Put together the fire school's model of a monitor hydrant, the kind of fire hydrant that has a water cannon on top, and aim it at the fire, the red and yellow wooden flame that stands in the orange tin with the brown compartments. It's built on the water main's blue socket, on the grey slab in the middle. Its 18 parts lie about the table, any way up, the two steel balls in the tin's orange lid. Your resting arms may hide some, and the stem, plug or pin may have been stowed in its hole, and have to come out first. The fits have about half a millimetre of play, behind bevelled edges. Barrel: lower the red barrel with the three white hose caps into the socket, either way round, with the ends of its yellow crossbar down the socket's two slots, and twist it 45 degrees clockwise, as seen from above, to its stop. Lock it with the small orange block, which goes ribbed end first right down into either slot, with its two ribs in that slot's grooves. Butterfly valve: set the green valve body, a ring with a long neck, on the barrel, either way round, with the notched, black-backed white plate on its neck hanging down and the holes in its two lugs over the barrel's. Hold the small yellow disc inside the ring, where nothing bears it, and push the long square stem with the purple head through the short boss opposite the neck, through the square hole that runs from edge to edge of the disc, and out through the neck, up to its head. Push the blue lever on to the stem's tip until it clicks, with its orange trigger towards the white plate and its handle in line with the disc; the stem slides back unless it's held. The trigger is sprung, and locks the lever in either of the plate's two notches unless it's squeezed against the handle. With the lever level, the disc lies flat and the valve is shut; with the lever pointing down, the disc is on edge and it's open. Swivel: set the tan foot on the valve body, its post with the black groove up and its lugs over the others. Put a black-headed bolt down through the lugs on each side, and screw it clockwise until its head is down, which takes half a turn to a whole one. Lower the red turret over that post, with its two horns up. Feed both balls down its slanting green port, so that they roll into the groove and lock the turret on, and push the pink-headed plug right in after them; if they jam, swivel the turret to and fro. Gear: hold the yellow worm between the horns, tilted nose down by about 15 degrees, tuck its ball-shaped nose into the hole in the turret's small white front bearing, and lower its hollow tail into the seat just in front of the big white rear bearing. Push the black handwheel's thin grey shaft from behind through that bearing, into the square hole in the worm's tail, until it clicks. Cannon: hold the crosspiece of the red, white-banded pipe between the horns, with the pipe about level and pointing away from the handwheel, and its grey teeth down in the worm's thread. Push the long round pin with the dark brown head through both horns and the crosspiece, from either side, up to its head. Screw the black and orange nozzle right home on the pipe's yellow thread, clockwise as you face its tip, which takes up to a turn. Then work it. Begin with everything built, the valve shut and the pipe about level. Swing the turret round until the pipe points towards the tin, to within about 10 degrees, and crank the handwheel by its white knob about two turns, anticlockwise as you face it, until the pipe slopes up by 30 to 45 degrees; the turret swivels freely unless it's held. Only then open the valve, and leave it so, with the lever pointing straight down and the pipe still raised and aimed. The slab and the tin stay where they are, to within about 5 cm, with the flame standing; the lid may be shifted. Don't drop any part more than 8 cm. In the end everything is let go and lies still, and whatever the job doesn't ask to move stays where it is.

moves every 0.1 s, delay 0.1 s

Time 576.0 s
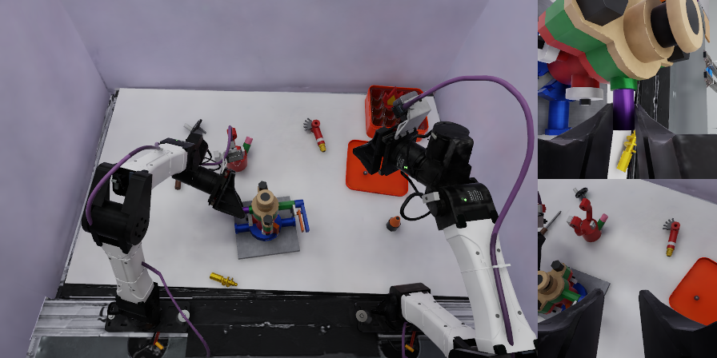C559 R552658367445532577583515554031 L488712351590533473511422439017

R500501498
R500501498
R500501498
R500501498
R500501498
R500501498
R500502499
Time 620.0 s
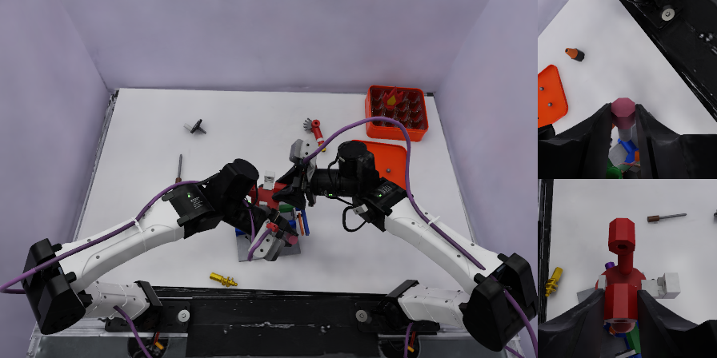C559 R505680352405526516516499599026 L517684321584545472451544425020

L493510522506491506490
L495509516505493505490
L497508511504495504490
L498505508503496503490
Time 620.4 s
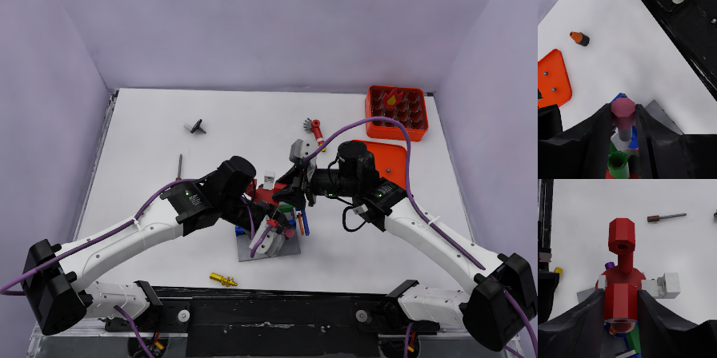C559 R505680352405526516516499599026 L515685325585549479455545423020

L499504505502497502490
L500502502
hold
hold
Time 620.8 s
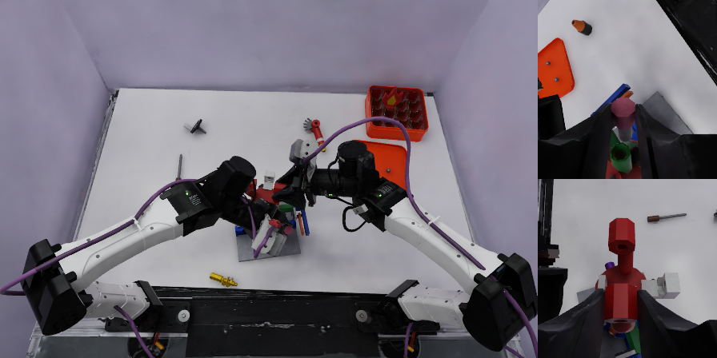C559 R505680352405526516516499599026 L514687328584552484457547423020

hold
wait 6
R500500500500500500515 L500494497497496500490
R500500500500500500515 L500489496495491500490
R507496499500500500514 L493483499493484499490
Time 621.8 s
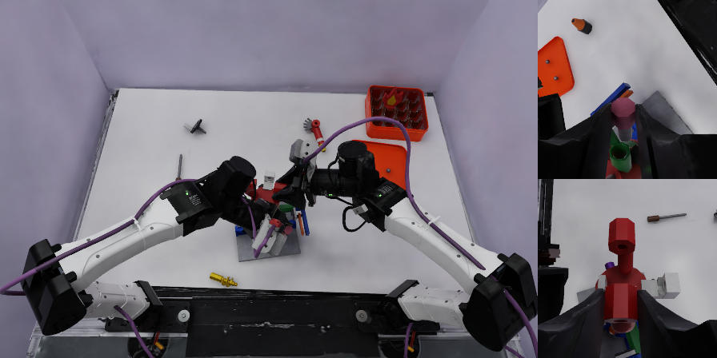C559 R505681352405527517518498598032 L514687328584552484457545422020

R513489493 L487476504493478498490
R519482490499497502500 L478471512492474496490
R522475487500496503500 L474473517491472496490
R523472488500495504492 L470479521490471497490
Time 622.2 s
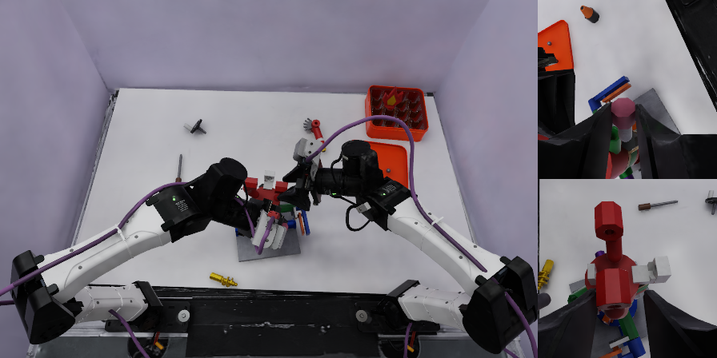C559 R509682354407530521521498598039 L512682327586551493469541414020

R524472489501494504492 L466484525489470498490
R529476494498495504494 L465487524488471497490
R534481496496497503500 L464487523488472497490
R526483493495496503500 L473491517491479497490
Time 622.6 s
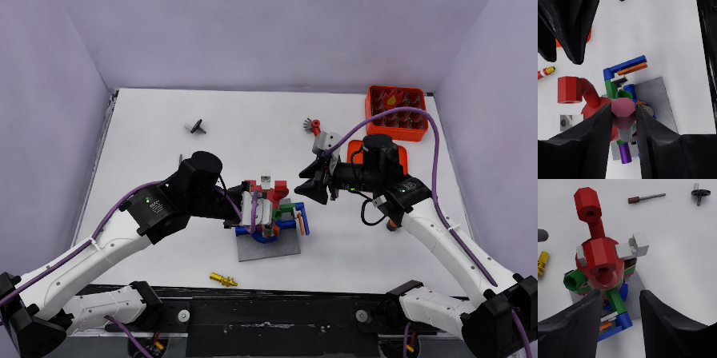C559 R518679356408531524525498597032 L503675333587547512495534406020

R523486493491499503500 L472490517491479497490
R522488494488503502500 L470488519491478495490
R524491498484508501500 L463485524491474494490
R526494502482512501500 L461481525492473492490
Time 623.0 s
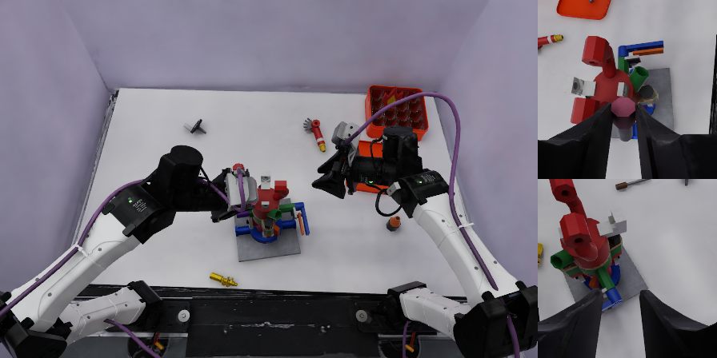C559 R530678360411535530534505594032 L494673340584546528519523405020

R523499503480513501500 L461480524492473491490
R522502505479516501500 L462479525492474490490
R521502507479518501500 L462478525492474489490
R521501507479519501500 L463476525493474489490
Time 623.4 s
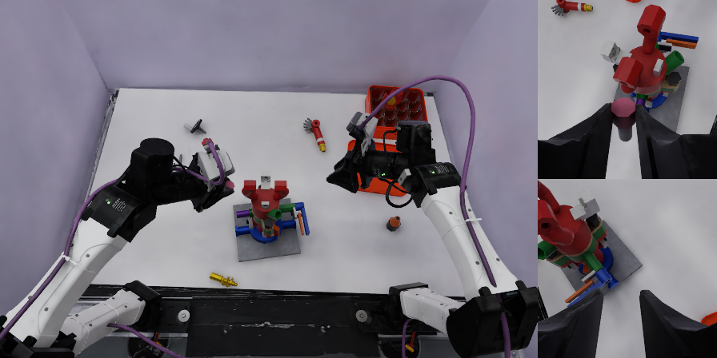C559 R539679363418544538549517586032 L481670348577544546545512412020

R521500509480520501500 L464473524495475488490
R521501509480521501500 L465472523496476487490
R520502510481522502500 L464473523497476486490
R519502510482522502500 L465473523498476485490
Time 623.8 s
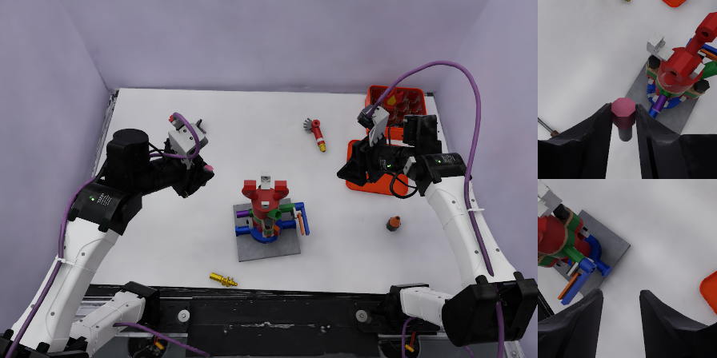C559 R547682368429555545566528570032 L469667357567542562568500426020

R519502511482523503500 L469472522499477485490
R519501512483524503500 L472469521501477484490
R519501513484525503500 L482471516503484488490
R518502513484525502500 L489474511505489492490
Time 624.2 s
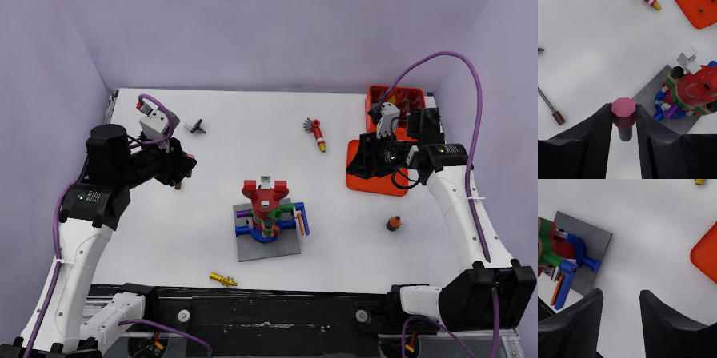C559 R553686371441564549579534551032 L460665362557540572581488442020

R518502513485525502500 L495477507506494496490
R518502514485525503500 L497479506507496498490
R519504514486526503500 L497480505507497499490
R519504514486527503500 L497480505507497499490
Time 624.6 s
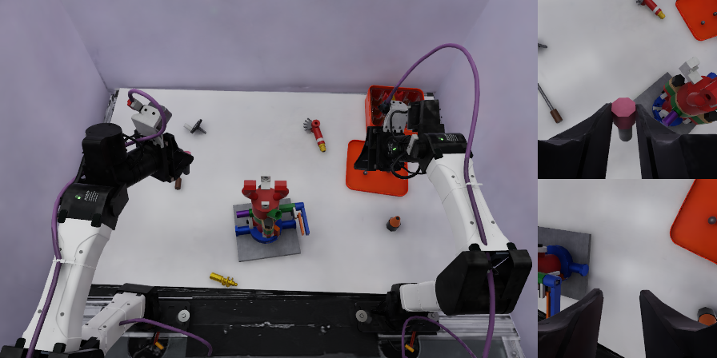C559 R561690376457575550590536523032 L458663364554538575584482449020

R518504515487527502500 L497482504507497499490
R518504515488528502500 L498487503505498499490
R518505516489528502500 L498494501
R519506516489529501500
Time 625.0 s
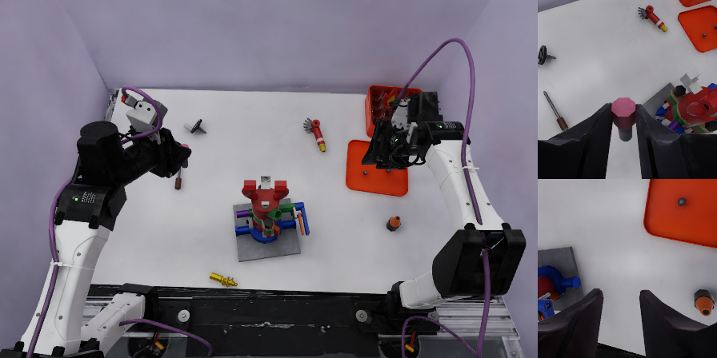C559 R567694379470582548594534500032 L458659365553533578585484450020

R519507517489529501500
R519507517489529501500
R520509517490529501500
R521510516490530500500
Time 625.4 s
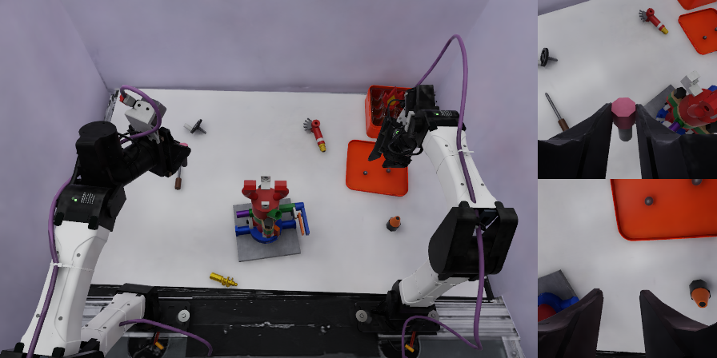C559 R574699385487590542591527470032 L457658365552532579585484450020

R521511517490530499500
R521512517491530499500
R521514517491530498500
R523517516491531498500
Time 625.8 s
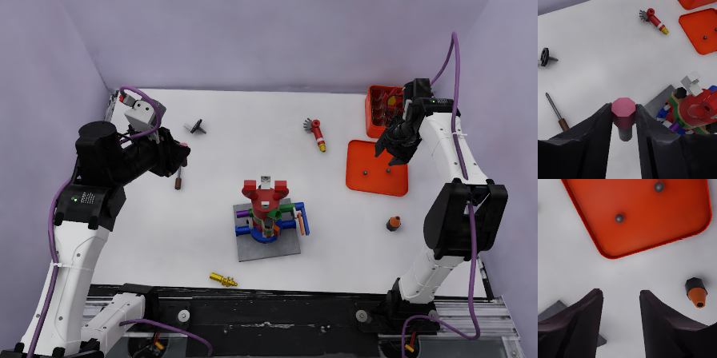C559 R580704389500594534584519449032 L457658365552532579585484450020

R524520518491531497500
R525523519492531496500
R525527518493526497500
R522526515496522498500
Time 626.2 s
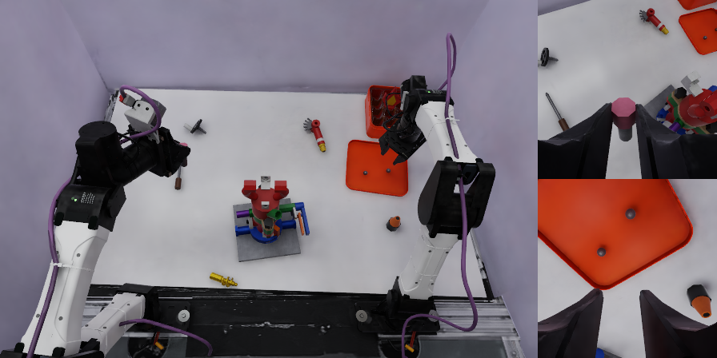C559 R589714396515597521567506426032 L457658365552532579585484450020

R519523513498517499500
R513515511500513499500
R508510513503510500500
R504509513504507501500
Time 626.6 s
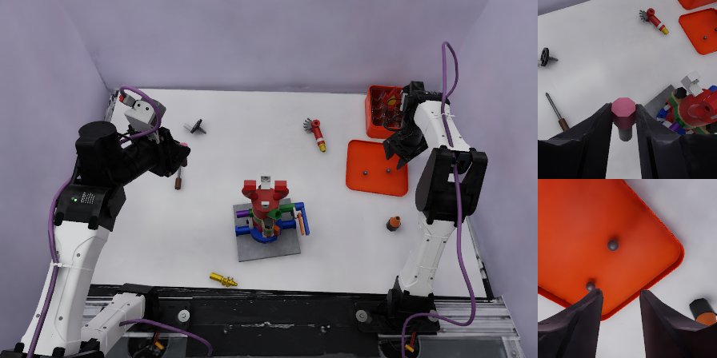C559 R595723398521597512558498418032 L457658365552532579585484450020

R503508512504506502500
R502509510504506502500
R502509508503505502500
R501509506503505502500
